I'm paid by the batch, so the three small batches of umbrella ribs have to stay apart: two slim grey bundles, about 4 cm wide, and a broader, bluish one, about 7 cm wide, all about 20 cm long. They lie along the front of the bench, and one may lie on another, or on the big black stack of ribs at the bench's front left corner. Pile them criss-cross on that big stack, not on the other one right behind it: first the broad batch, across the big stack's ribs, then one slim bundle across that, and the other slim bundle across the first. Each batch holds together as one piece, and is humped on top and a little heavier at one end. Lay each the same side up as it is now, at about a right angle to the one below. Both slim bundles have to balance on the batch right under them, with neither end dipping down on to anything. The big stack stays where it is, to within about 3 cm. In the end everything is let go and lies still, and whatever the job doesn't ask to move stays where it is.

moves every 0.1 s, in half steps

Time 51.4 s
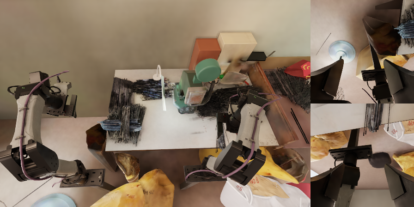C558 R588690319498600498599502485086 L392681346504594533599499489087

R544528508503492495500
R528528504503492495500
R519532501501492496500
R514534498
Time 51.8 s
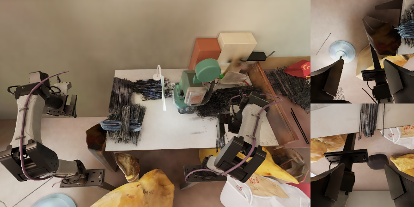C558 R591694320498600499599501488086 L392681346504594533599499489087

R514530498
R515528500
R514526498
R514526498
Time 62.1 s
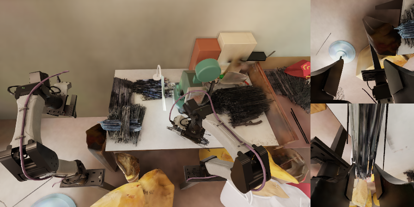C558 R555706323499600503542498591038 L392681346504594533599499489087

R407476496500482506490
R405474495500486506490
R398474493502486508490
R424476495502494508490
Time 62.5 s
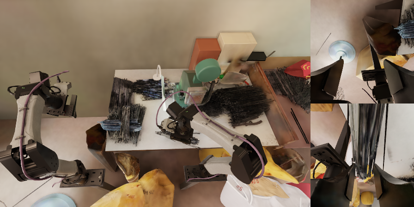C558 R540705322499600501526500597038 L392681346504594533599499489087

R423478493503498510490
R415476494503498510490
R395476491503494510490
R415478494503498510490
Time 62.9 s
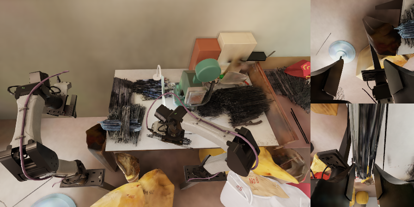C558 R531705320500600500521500598038 L392681346504594533599499489087

R415478496503500510490
R411476495501498510490
R394474494501494510490
R419478493501498510490
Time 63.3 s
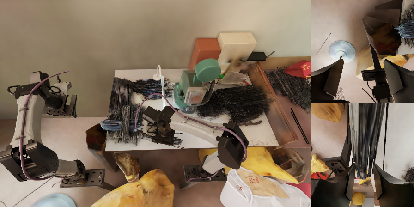C558 R517704320499600501515499599038 L392681346504594533599499489087

R421478500501498510490
R415476508500496508490
R398474515500492508490
R423476506500494506490
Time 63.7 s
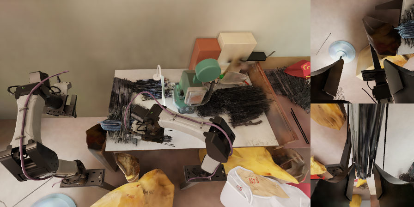C558 R505703323496600502511498599038 L392681346504594533599499489087

R437476514497494505490
R441474526497494503490
R426472540497490505490
R445476527497490503490
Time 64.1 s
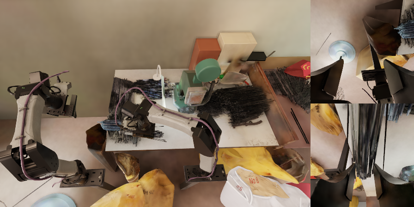C558 R494702329495600503508497600038 L392681346504594533599499489087

R457476531496490501490
R462476540496490499490
R450474558496490501490
R464480542496492501490
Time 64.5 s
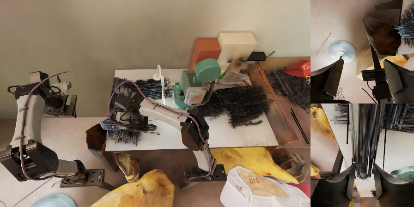C558 R486701338494600504504497600038 L392681346504594533599499489087

R465482535496492501490
R467482529494490500490
R456482536494490500490
R462486532494492500490
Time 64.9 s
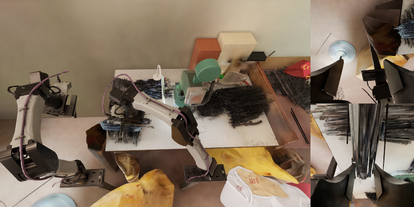C558 R479700346493600504500496600038 L392681346504594533599499489087

R483488513493494498490
R489490499493496498490
R487490491494496500490
R478492496
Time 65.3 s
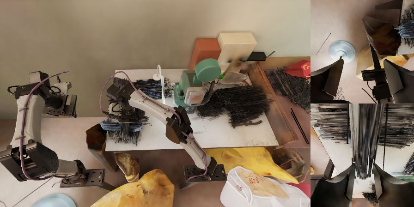C558 R476701349494600504499496600038 L392681346504594533599499489087

R477494494
R479494492
R480494489495498504490
R480494489
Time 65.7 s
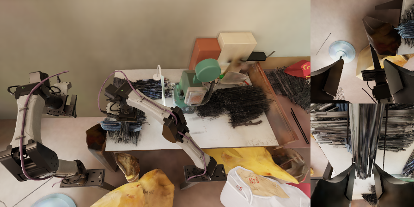C558 R473702350494600504499496600038 L392681346504594533599499489087

R480492487
R481492487
R487490485
R494490481
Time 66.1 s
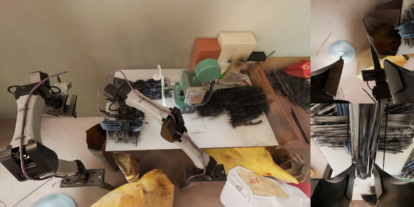C558 R472702351493600504499496600038 L392681346504594533599499489087

R492488481
R492490481
R492490481
R493490483
R491490482
R491490482
R493490483
R493490483
R491490484
R491490482
R491490482
R486500481
R480510481495498504490
R475520478494498502490
R469528478494496502490
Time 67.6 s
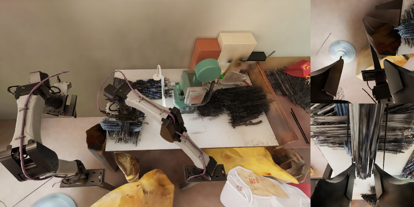C558 R472704351495600503499497600038 L392681346504594533599499489087

R469524478495496504490
R465516481497498505490
R466508483498498509490
R466508485498498509490
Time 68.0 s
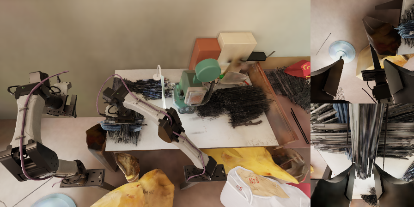C558 R471708350497600502497498600038 L392681346504594533599499489087

R466508485498498509490
R468512482498498507490
R467514480497498505490
R467516480497498505490
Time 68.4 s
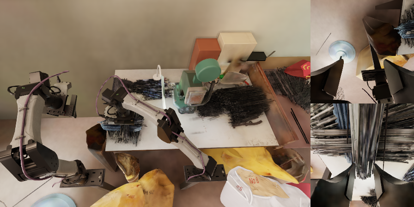C558 R469710350497600502497498600038 L392681346504594533599499489087

R470508482498500507490
R473498485498500509490
R473498487498500507490
R475498486498500507490
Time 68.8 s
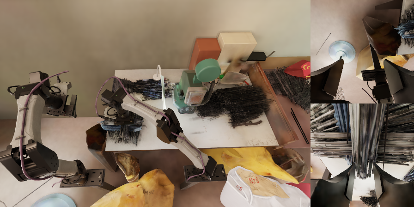C558 R468711350497600502496498600038 L392681346504594533599499489087

R475498486498500507490
R480496483497500505490
R480496483497500505490
R480496483497500505490
R480496483497500505490
R480496483497500505490
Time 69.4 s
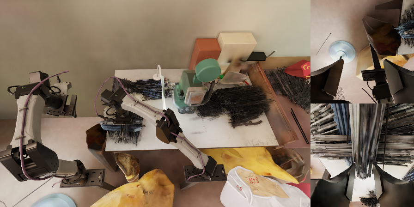C558 R467711350496600503496497600038 L392681346504594533599499489087

R484496482497500505490
R489496484
R495496491
R499496496
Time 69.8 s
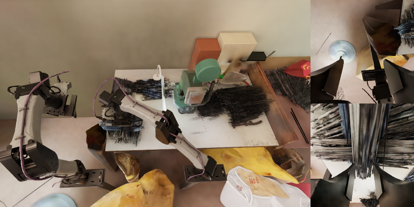C558 R466711348495600502495498600038 L392681346504594533599499489087

R499496498
hold
hold
R499496498
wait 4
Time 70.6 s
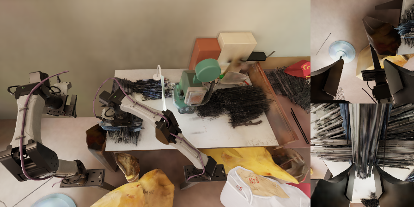C558 R466711348494600501496499600038 L392681346504594533599499489087

hold
R501494502
R501490502
R505490503
R508490506
R510492507
R513492509501502502490
R513494509
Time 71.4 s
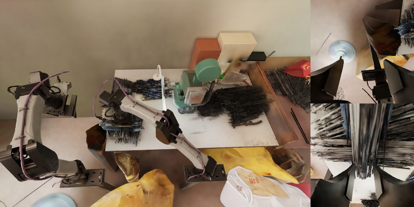C558 R466711348494600501496499600038 L392681346504594533599499489087

R510494507
R509494510
R509494510
R509494510
R509494510
R509494510
R509494510
R509494510
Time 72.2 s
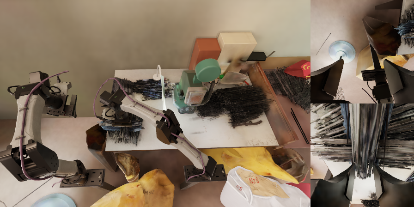C558 R466711347493600501496499600038 L392681346504594533599499489087

R509494510
R509494510
R509494508
R509494508
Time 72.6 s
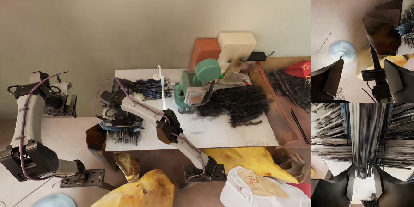C558 R466711347493600500496500600038 L392681346504594533599499489087

R509494508
R507494508
R506494507
R506494507
R506494507
R506494507
R506494507
R507494508
R504494507
R506494507
R506492507
R506488507
R504490507
R504492507
R504492507
R504492507
R504492507
R504492507
R504492507
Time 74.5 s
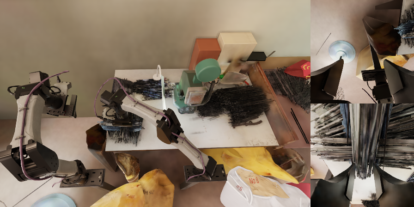C558 R466711348493600500497500600038 L392681346504594533599499489087

R504492507
R503492503
R500492500
R499492498
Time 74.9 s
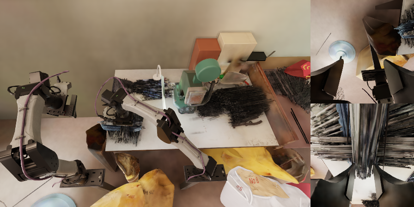C558 R467711349493600500498500600038 L392681346504594533599499489087

R499492498
R499492498
R499492498
R499492498
R499492498
R499494498
R499494498
R499494498
R499494498502498499523
R499494498502498499523
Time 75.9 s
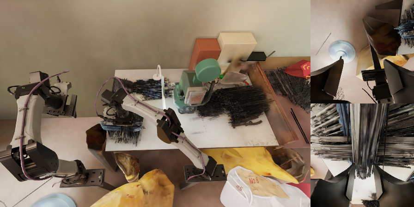C558 R467711349493600500498500600048 L392681346504594533599499489087

R499494498502498499522
R499494498
R499496498
R501496498
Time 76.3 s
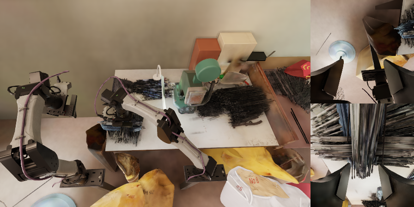C558 R467710349492600501498499600060 L392681346504594533599499489087

R503500495
R503486497500500500500
R503472497501500502500
R503442497505500509527
R505420496508500512527
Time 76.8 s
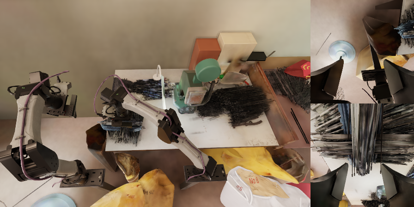C558 R466707349490599502498498600078 L392681346504594533599499489087

R516398489508502514516
R524386482508502514500
R528396481507502510500
R529414479505502509500
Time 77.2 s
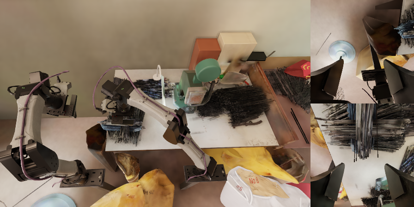C558 R468692348483598507498493600086 L392681346504594533599499489087

R523450485
R516478489
R510500493
R507510494496502495500
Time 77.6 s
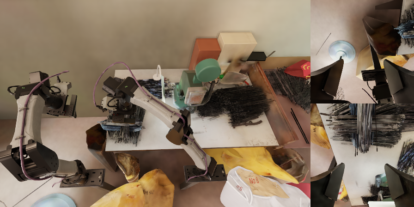C558 R470684346480598508498491600086 L392681346504594533599499489087

R505510494
R505508494
R501508498
R501508498
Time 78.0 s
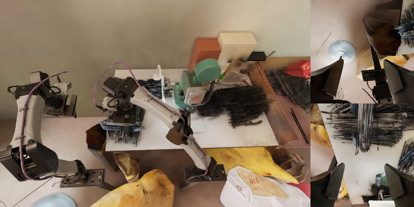C558 R471684346481598508498492600086 L392681346504594533599499489087

R499508498
R498510499
R498510499
R498510499
R499510498
R498510499
R498510499
R498510499
R498510499
R498510499
R499508498
R498508499
R498508501
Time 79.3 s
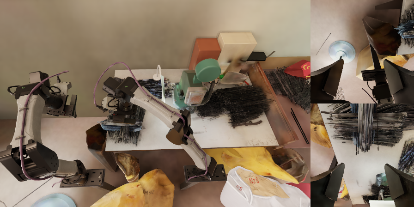C558 R471684346481598508499492600086 L392681346504594533599499489087

R498508501
R498510501
R500510500
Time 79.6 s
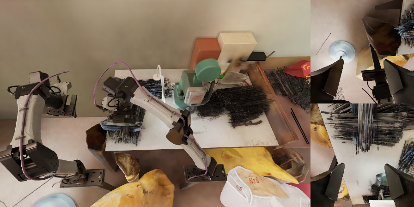C558 R471684346480598508499492600086 L392681346504594533599499489087

done
